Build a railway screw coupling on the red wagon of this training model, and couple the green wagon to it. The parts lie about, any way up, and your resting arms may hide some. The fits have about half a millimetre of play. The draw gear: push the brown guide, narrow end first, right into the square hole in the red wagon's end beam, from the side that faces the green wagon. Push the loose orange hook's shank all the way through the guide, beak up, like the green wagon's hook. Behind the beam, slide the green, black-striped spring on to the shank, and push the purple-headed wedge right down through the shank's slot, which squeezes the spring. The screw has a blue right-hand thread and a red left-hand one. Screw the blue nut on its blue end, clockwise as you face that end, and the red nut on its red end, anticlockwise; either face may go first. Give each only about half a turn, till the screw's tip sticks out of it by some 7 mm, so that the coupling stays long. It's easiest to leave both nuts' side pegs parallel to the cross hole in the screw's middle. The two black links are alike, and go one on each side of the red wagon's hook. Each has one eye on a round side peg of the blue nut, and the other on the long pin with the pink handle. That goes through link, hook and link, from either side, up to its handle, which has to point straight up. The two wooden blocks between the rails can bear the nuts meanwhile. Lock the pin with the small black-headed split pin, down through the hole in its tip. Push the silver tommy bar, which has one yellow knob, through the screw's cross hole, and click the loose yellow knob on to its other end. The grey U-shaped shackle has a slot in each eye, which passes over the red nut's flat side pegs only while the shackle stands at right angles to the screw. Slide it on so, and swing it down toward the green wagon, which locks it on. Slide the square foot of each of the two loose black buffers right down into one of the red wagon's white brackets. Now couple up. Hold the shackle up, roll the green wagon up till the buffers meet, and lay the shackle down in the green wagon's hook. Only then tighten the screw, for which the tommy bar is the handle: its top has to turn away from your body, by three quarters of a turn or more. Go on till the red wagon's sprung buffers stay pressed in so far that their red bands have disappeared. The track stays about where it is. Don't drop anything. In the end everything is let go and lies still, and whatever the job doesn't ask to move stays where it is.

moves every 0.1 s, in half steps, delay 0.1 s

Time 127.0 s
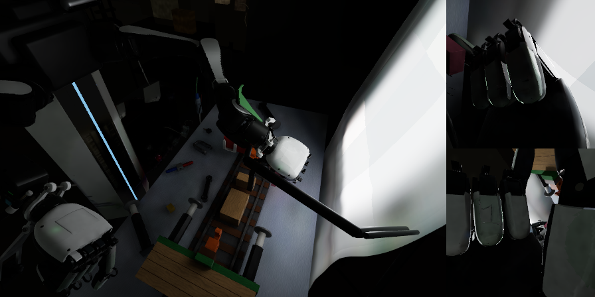C547 R438611267517598491408520535030 L542625336493599485591500458012

R499500496
hold
hold
hold
hold
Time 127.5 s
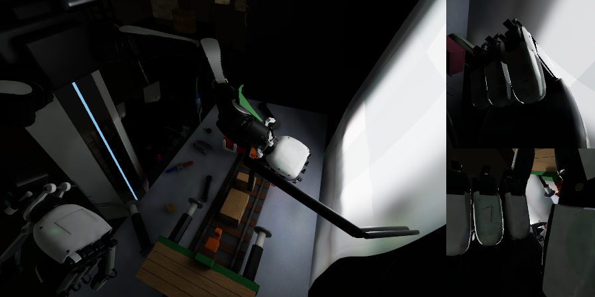C547 R438611266517598490408519535030 L542625336493599485591500458012

L509500518
L517500537
L523502550
L527502558
L525504555
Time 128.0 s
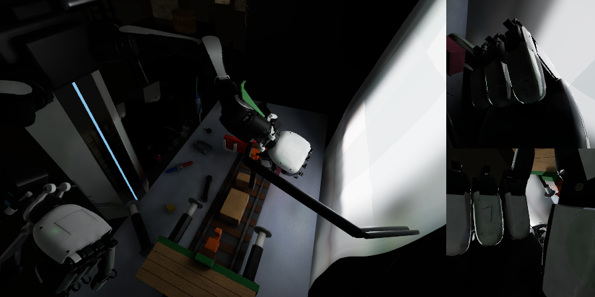C547 R438611266517598490408520535030 L545624343493599484591499458012

L522504552
L522508548
L520510545500498500491
L516516539
L515520535
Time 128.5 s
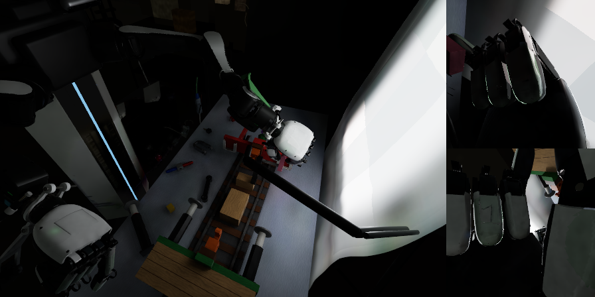C547 R438611266517598490408520535030 L550625351493598484591499458012

L513522530500498500491
L513522530
L506516519
L505514516502498501491
L506512515
